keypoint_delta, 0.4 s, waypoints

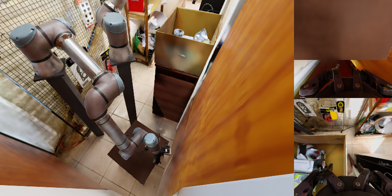R 395 412 1272, -10 99 4, 42 0 91, 88. L 114 1094 203, 29 93 -20, 57 0 82, 44. Camera 746, 0 81 58, 100 0 0

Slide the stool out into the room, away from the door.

R500500500 L503525499492505510487505503
